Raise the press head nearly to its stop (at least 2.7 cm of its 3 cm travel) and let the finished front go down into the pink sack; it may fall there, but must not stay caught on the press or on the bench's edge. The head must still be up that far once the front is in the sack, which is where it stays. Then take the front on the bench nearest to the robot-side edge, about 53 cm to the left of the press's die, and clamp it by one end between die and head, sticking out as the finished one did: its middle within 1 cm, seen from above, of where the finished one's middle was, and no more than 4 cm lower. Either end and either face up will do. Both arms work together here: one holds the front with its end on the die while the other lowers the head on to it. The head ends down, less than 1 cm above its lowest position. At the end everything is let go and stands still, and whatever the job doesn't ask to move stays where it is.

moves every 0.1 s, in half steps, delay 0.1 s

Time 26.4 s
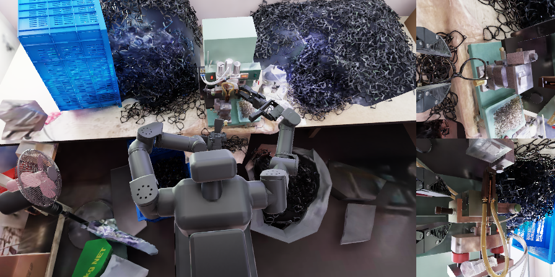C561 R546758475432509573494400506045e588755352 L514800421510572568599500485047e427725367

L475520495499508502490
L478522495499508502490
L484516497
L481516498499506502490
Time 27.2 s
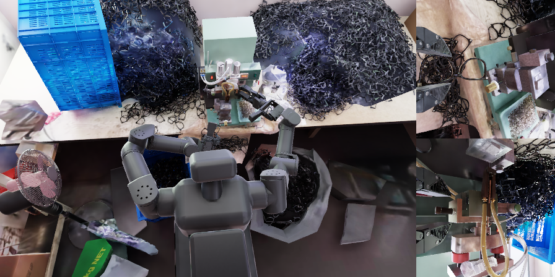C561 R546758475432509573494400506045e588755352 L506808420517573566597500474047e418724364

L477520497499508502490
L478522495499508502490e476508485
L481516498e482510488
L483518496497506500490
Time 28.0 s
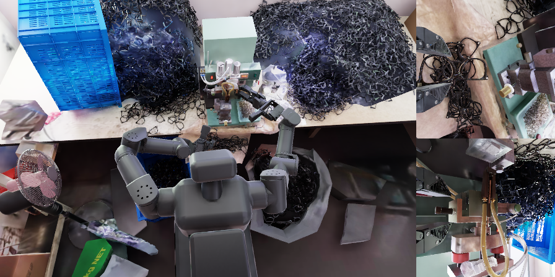C561 R546758475432509573494400506045e588755352 L499815418524575562593500463047e411725360

L476522498499508502490
L476520498499506502490
L480514499
L483514499499504502490
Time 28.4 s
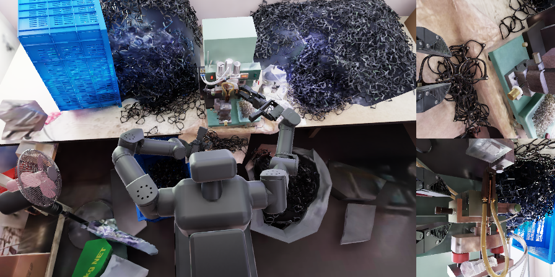C561 R546758475432509573494400506045e588755352 L495819417527575560591500459047e408725358

L486514499499506502490
L483514499499506502490
L484514500e488508490
L484512500500504500490e489508488
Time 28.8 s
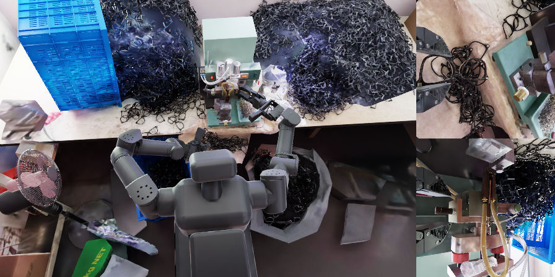C561 R546758475432509573494400506045e588755352 L492822417529576558589500455047e406724357

L488512498
L488510498500504500490
L490510497
L488508498
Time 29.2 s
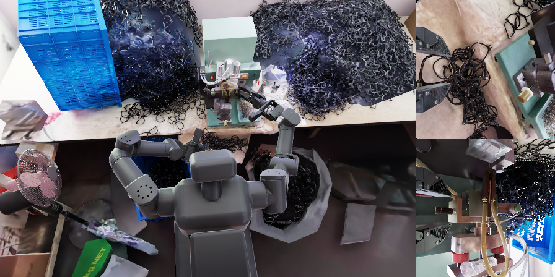C561 R546758475432509573494400506045e588755352 L491824416531576557588499452047e405725356

L490508500499502502490
L493508499
L492506501499502502490
L492506501
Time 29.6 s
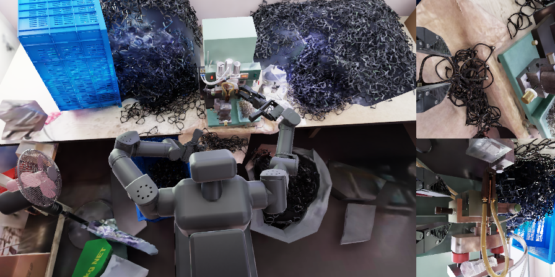C561 R546758475432509573494400506045e588755352 L489825416532576556587500451047e404725355

L492506501502502501490
L493506499
L491506498500502500490
L491506498
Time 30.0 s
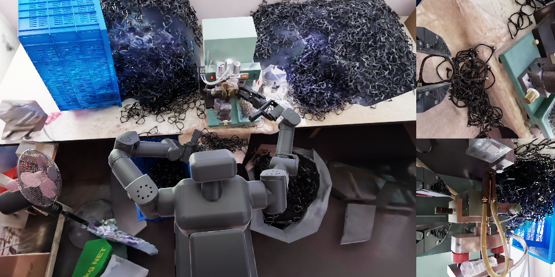C561 R546758475432509573494400506045e588755352 L488826416533576556586500450047e404725355

L492508501500502500490
L494506501
L490506500499502502490
L493504499
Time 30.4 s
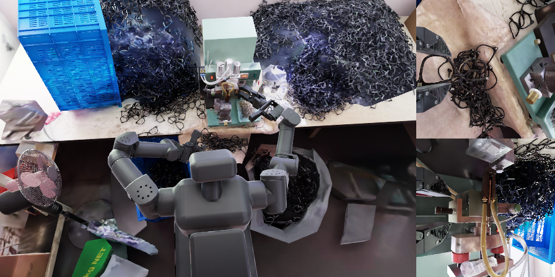C561 R546758475432509573494400506045e588755352 L487827416533576555586500448047e403725355

L496502502
hold
hold
hold
L499500502500500500540
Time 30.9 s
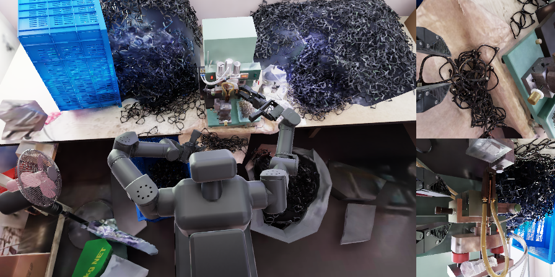C561 R546758475432509573494400506045e588755352 L487827416533577555585500448047e403725355

L499500502500500500540
L500500500500500500540
L498500499500500500522
L500500500500500500509
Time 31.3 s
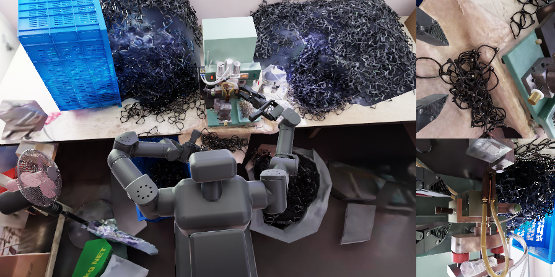C561 R546758475432509573494400506045e588755352 L487828416533577555585500448085e403725355

hold
hold
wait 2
L476462498
L450426498
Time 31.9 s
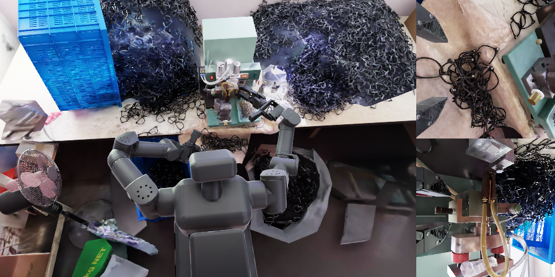C561 R546758475432509573494400506045e588755352 L486827415533577555585500448090e402724354

L432430507
L434454508
L434472505e454484452
L431484508501502498500e458494450
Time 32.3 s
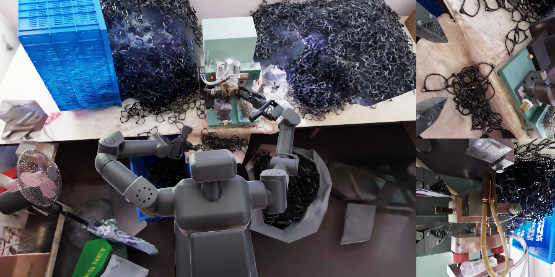C561 R546758475432509573494400506045e588755352 L473815416534577555585500448090e392716347

L430496510
L424504510
L423504512502500501500
L422502513
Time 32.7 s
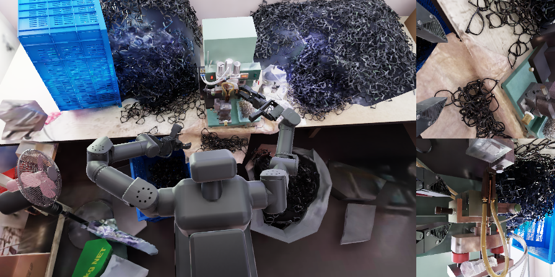C561 R546758475432509573494400506045e588755352 L460814418536576555584499446090e385714338

L421504511
L423502512500502500500e479504459
L421504511e481508461
L420504512
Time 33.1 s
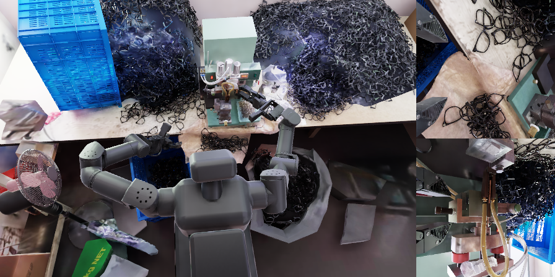C561 R546758475432509573494400506045e588755352 L445815420537576554583499445090e381714331

L424504510
L423502512502500501500
L422502513
L422502513500500500500
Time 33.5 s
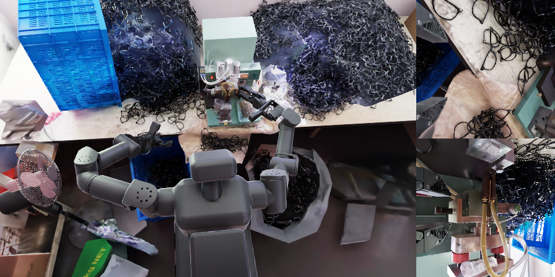C561 R546758475432509573494400506045e588755352 L430815422537575554583500444090e378714326

L423502512
L422502513503500500500e494512482
L421504511e496514483
L421506511
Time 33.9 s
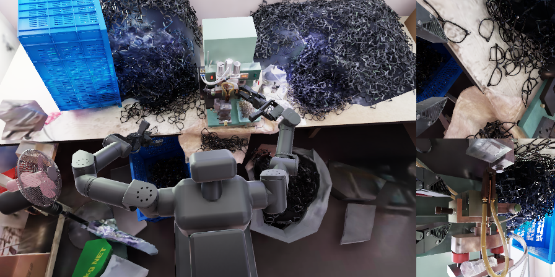C561 R546758475432509573494400506045e588755352 L416815424538575554582500443090e377714324

L423504512500500500500
L423502512
L423504512502502501500
L430506510
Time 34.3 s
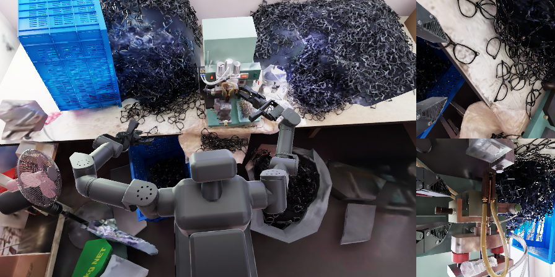C561 R546758475432509573494400506045e588755352 L401816426539574554582499442090e377716323

L452506505
L463504504
L468504505
L463504504e505516504
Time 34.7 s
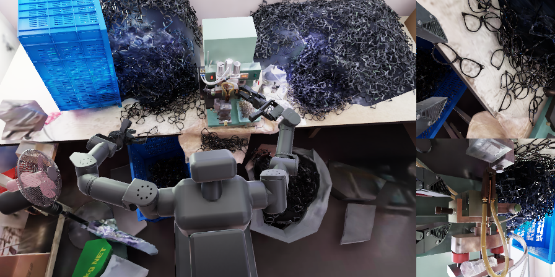C561 R546758475432509573494400506045e588755352 L391816428539574554581500442090e378717325

L472504503e504516501
L477502502501500498500
L483502502
L485502503
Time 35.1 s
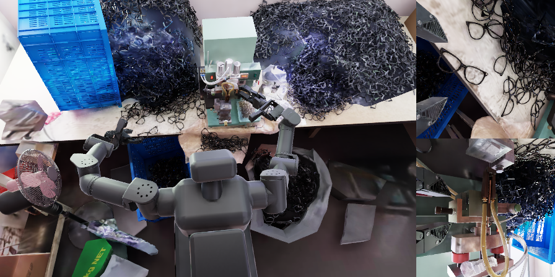C561 R546758475432509573494400506045e588755352 L386816428539574554581500441090e379719326

L487502503
L490500502
L489500501
L489500504
